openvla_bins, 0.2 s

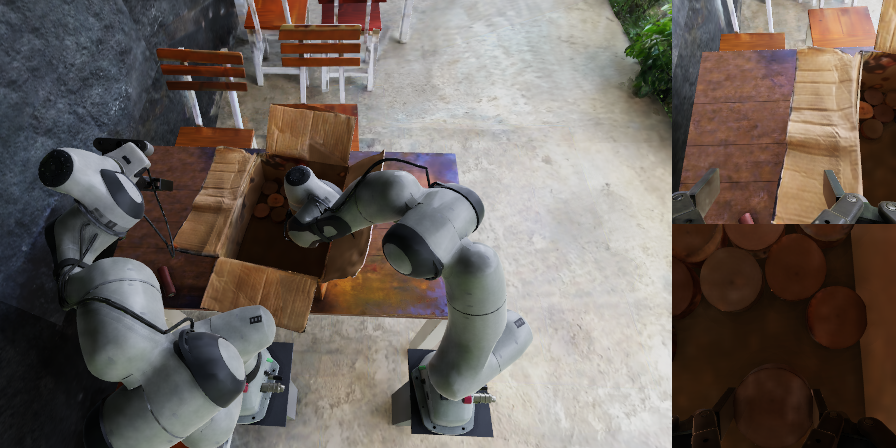R -90 21 1345, 4 42 90, 95 27 -17, 65. L -481 -99 1031, 3 -1 100, 100 6 -3, 87. Camera 1242, 0 -49 -87

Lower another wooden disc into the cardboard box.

128 130 132 128 128 128 116 128 128 128 128 128 128 253
